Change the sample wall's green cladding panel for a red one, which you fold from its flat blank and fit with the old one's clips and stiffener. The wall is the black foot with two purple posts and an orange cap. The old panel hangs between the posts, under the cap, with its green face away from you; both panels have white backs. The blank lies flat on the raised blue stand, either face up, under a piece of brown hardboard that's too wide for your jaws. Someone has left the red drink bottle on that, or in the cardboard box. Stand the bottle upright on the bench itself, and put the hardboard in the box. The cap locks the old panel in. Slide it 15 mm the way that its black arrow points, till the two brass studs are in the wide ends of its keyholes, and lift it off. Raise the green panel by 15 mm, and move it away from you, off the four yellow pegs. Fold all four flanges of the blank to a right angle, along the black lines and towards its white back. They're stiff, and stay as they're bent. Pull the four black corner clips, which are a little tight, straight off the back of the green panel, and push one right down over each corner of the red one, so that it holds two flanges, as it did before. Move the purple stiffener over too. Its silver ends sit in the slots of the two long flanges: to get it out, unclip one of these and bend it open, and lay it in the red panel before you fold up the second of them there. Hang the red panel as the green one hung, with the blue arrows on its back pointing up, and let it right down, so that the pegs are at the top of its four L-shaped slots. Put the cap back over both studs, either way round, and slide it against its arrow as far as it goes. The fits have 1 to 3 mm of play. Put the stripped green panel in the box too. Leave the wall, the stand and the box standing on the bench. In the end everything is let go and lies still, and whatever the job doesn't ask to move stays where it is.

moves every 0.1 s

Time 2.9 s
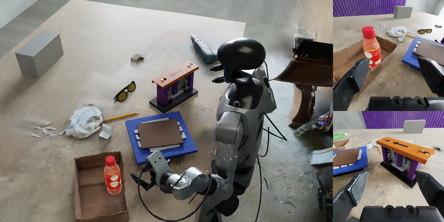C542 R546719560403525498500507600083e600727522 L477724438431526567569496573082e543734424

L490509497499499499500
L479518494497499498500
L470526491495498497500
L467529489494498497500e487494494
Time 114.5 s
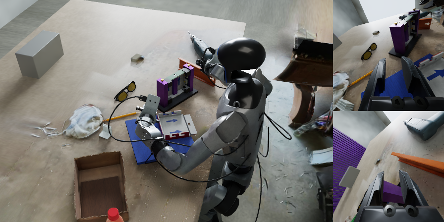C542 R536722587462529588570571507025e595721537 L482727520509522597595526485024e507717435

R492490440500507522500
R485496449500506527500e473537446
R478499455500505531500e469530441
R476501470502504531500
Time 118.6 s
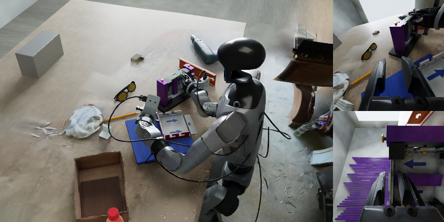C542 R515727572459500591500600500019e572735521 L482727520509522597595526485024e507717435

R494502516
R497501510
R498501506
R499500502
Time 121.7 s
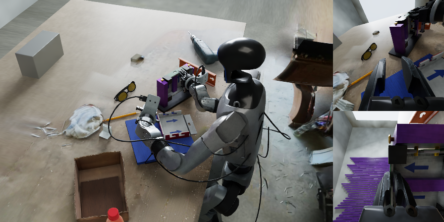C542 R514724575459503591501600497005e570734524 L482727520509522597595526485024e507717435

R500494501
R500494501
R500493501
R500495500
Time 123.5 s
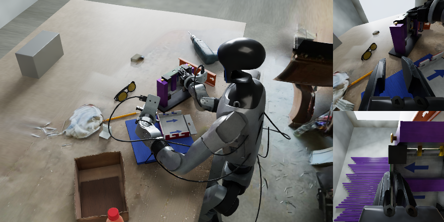C542 R513723576459502591501600499005e569734525 L482727520509522597595526485024e507717435

R496498505
R495498506
R496499505
R496499505
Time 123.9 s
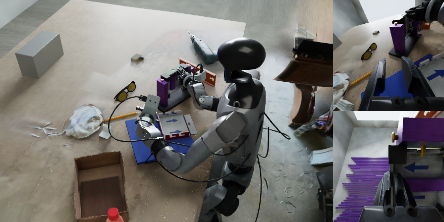C542 R512723577459501591501600499005e568734526 L482727520509522597595526485024e507717435

R496500505
R495501506
R496501505
R496501505
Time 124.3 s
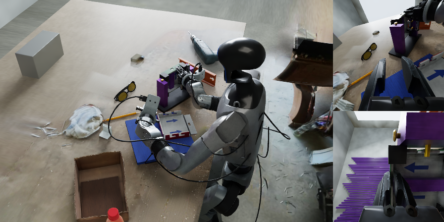C542 R511722579459501591500600499005e567733527 L482727520509522597595526485024e507717435

R496502505
R495501505
R496501505
R496501505
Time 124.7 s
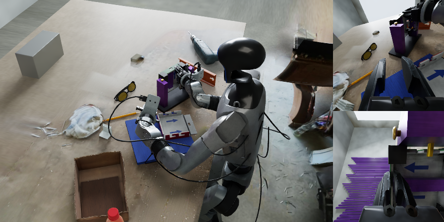C542 R510723580459501591501600499005e566733527 L482727520509522597595526485024e507717435

R496501505499500499496
R495501505
R495501505
R497502504
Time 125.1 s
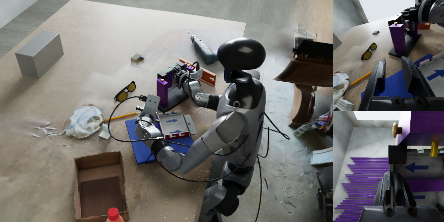C542 R508723581459502591501600499005e565732528 L482727520509522597595526485024e507717435

R499501503
R499499502
hold
hold
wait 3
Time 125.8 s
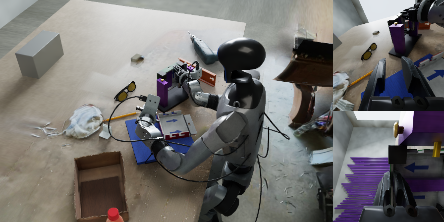C542 R508723582459502591501600499005e564732528 L482727520509522597595526485024e507717435

hold
hold
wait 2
R500489500
R500478500
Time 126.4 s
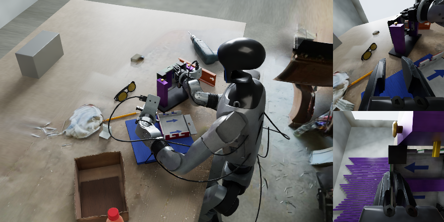C542 R508722582459504591502600496005e564732529 L482727520509522597595526485024e507717435

R501458499
R501448498
R502443499
R503445499
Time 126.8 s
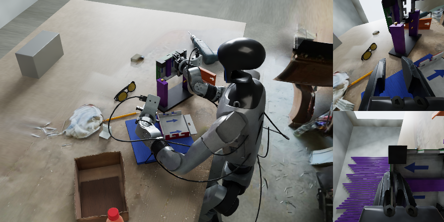C542 R507704582458503591501600498005e560728535 L482727520509522597595526485024e507717435

R503454500
R503463500e484489506
R503474501e487493501
R503481501
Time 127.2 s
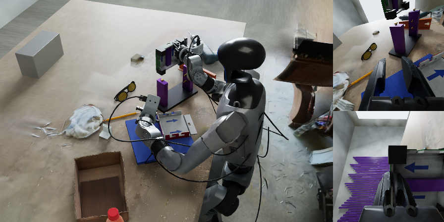C542 R507692581458502591501600498005e554724538 L482727520509522597595526485024e507717435

R504487499501500500496
R504490496502500500496
R507490482506498501496 L500498501500499500500
R509490470510497501496 L499496502
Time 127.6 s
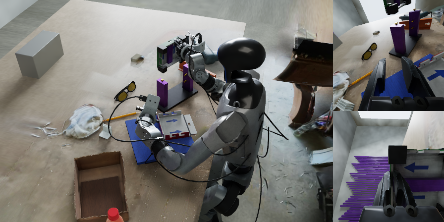C542 R509688578457499590501600502005e555724538 L482727520508522597595526486024e507717435

R508491452517492501496e514521476 L498490504500496500500
R505492442522489502496e520524471 L496484507501495500500
R498493438528485503496 L489476503503491499500
R493491439533484504496 L480471498504488498500
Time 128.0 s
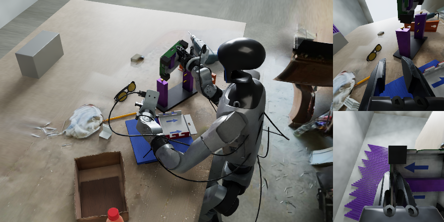C542 R510686560446475580498596529005e562730531 L479722521501521598596527494024e506715435

R486499444533481503496 L475473489504487497500
R483502448534480503496 L473477483505488497500
R480507454534480502496 L472482476505490497500
R479513458532480501496e514494513 L472485473505491498500
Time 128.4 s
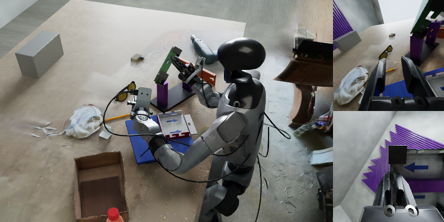C542 R503685542431444546484574565005e570730535 L470715515488517598597524508024e506713432

R481515464532481500496e509492515 L471491470504492497500
R482517468531481499496 L473492470505493497500
R483516471532482499496 L474494470504494497500e504503494
R483516473531483499496 L475495469504494498500e504503495
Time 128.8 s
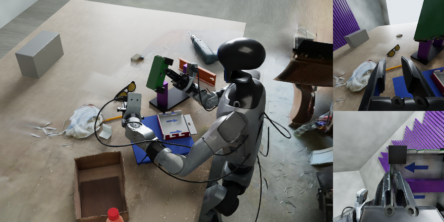C542 R496690529424435502466542584005e571725541 L461712505481513597597520516024e507712429

R484517475532483498496 L475496469503494499500
R485519477532484497496 L476498470502495499500
R487519479532484497496 L479499472502496499500
R488518480531485497496 L481500474501496499500
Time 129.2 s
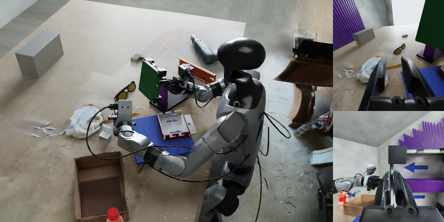C542 R491697518427447457447505584005e567719548 L453712496476511596596517522024e507712428

R488518481531485497496e485486509 L483498476501496500500
R489518482531485497496e484486507 L484498477501496500500
R490518483533486497496 L486498480501497500500
R492515484533486498496 L488498482500497500500
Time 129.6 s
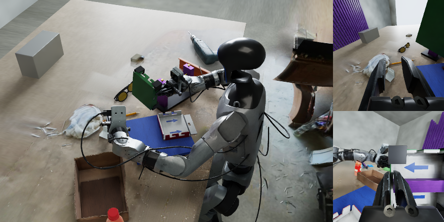C542 R488704509439476425429476566005e560713551 L448712489472510596595516526024e507711427

R493517483532486497496 L490498484
R494519483531485496496 L492498486499497500500
R495518484532485495496 L494498489
R496517484532485496496 L495498491499498501500
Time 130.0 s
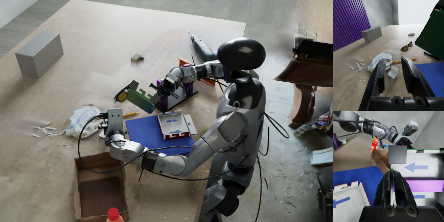C542 R488712501458515411415459533005e551704552 L446711485470511595595516528024e506710427

R497517484531485496496e474482493 L497499493498498500500
R498518483530485495496 L498498495498498501500
R499517481530485495496 L500498497497498501500
R499516482530485495496 L502499500497498501500
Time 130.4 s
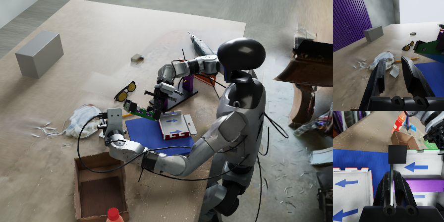C542 R489720494481554418409459495005e541697548 L445710483468512594594518530024e507709426

R501518481530484494496 L504500502496498500500
R503519481529484494496 L505499505496498500500
R504519483528484494496 L507499508496498500500
R506518482526484494496 L509500510496498501500
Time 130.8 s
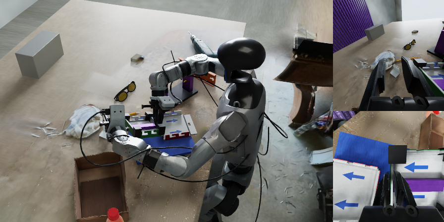C542 R492728487501580439411473463005e531691539 L446709485465515593593520532024e507708424

R507517483524485493496 L512501514495499500500
R507516484522486493496 L514500517494499500500
R505513486517489495496 L514500517494499500500
R502508490512493497496 L513499516495499501500
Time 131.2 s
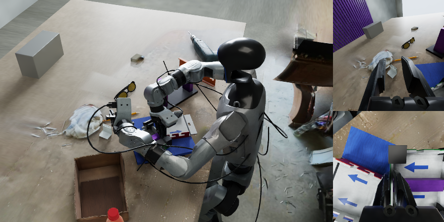C542 R497735480521593470421498438005e524689524 L451709491464521591592524531024e508708423

R498502494505498499496 L507499509497499501500e500503502
R497498495 L503500503e500503502
R495496496
R496495495497501501496 L499501497
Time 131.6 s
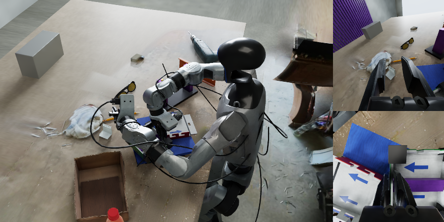C542 R497737480522594476423502437005e523689520 L453708493464521591592524531024e508708424

R496495495497501501496 L499501498
R497495494497501501496 L499502498
R496495494497501501496 L499501498
R496495494497501501496
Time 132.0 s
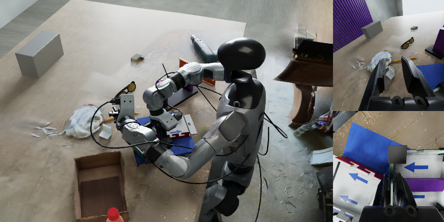C542 R497737480523594476423502436005e523689520 L453708493463522591592524531024e508708424

R496495494497501501496
R496495495496501501496
R497495494496501501496 L499501498
R497495494496502501496
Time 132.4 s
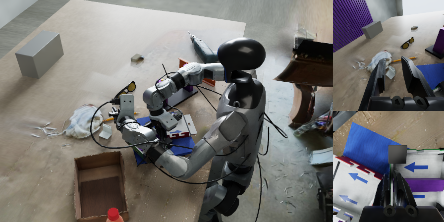C542 R497737480523594476423502436005e523689520 L452709493463522590592525531024e508708424

R496495495497502501496
R496495495496502501496
R496495494496502501496
R496495494496501501496
R496495494496502501496
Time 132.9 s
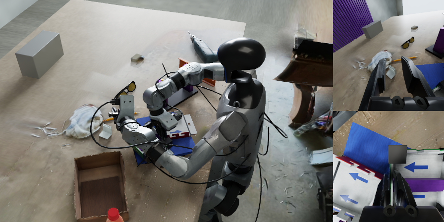C542 R497737480523595476423503436005e523689520 L452709492463522590592525532024e508708423

R496495494496502501496
R496495494496502501496
R496495494497502501496
R496495494496502501496
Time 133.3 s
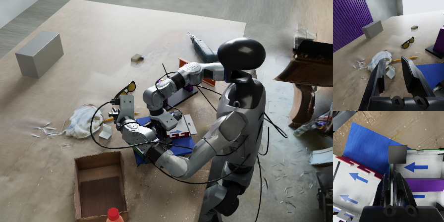C542 R497737480523595476423503437005e523689520 L452709492463522590592525532024e508708423

R496495494496502501496
R496495494496501501496
R496495494496501501496
R496495494496501501496
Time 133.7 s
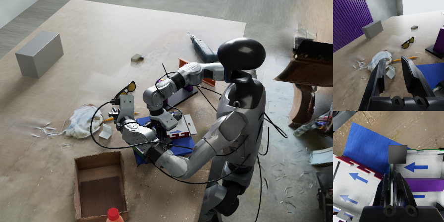C542 R497737480523595476423502436005e523689520 L452709492463522590592525532024e508708423

R496495494497502501496
R496495494497502501496
R493500492495502502496
R490504489493502504496
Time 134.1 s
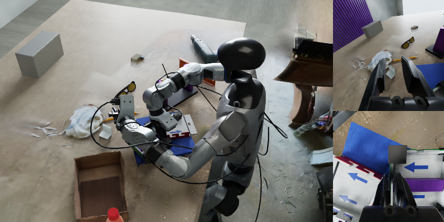C542 R497737480522595476423501436005e523689520 L452709492463522590592525532024e508708423

R491507490493502503496
R493507493495502502496
R496503494496502501496
R496500494496502501496
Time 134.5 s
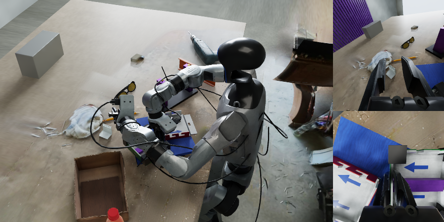C542 R495740479520595474423498436005e523691519 L452709492463522590592525532024e508708423

R497498495496502500496
R497498495496502500496
R498498495496502500496
R498498495497502500496
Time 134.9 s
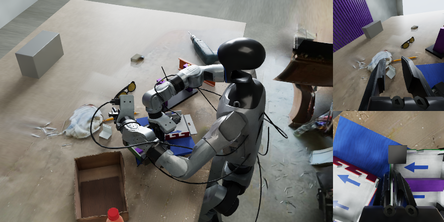C542 R495740479519594474423498436005e523691519 L452709492463522590592525532024e508708423

R498498495497502500496
R497498495497502500496
R498498495496502500496
R498498495496502500496
R498497495497502500496
R497497495497502500496
